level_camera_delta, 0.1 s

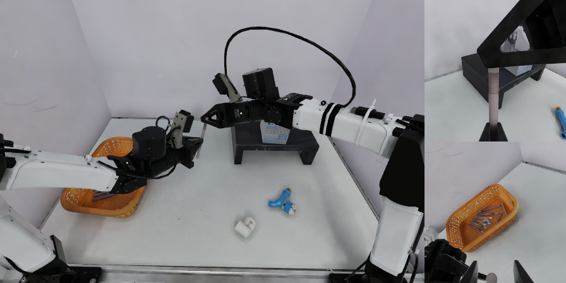R -11 372 529, -85 41 33, 50 44 75, 32. L -35 432 493, 65 17 74, 76 -7 -64, 7. Camera 668, 1 66 75, 100 -1 0

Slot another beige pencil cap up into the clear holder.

R501495500501500501499 L500500500500500500493
